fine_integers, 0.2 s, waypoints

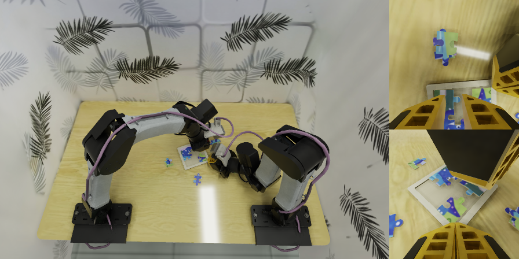R 206 -72 16, 37 80 -47, 91 -42 -1, 0. L 261 -41 48, 6 -28 -96, -95 -32 3, 17. Camera -123 -16 866, 48 1 -88, 1 -100 0
20630,-7171,1552,-19465,-12273,-11521,0,26117,-4089,4828,23803,-17030,3243,1715

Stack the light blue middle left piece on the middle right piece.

19561,-8046,-207,-20111,-12434,-10599,0,23908,-542,4965,25703,-17164,822,1852
